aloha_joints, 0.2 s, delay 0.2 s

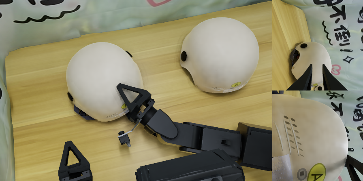R joints -11 25 66 -106 71 -6 29, 325 44 88, 79 61 7, -5 -5 100, 100. L joints -50 0 -11 143 71 16 12, 199 191 144, 97 14 -17, 20 -20 96, 18. Camera 120 45 726, 30 -6 -95, -21 -98 0
[-0.879, -0.005, -0.196, 2.497, 1.242, 0.274, 0.206, 0.18, -0.200, 0.434, 1.160, -1.858, 1.245, -0.101, 0.514, 1.00]

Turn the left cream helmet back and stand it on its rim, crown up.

[-0.749, -0.051, -0.192, 2.425, 1.439, 0.339, 0.051, 0.20, -0.195, 0.427, 1.161, -1.823, 1.272, -0.164, 0.510, 1.00]
